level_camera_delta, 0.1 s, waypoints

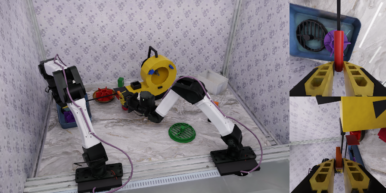R -127 813 1132, -74 -3 67, -9 99 -5, 14. L -412 819 1058, 14 99 9, 48 1 -88, 18. Camera 941, 0 58 81, 100 0 0

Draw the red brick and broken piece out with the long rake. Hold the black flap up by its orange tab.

R501498502500499501486 L482502484492504500482
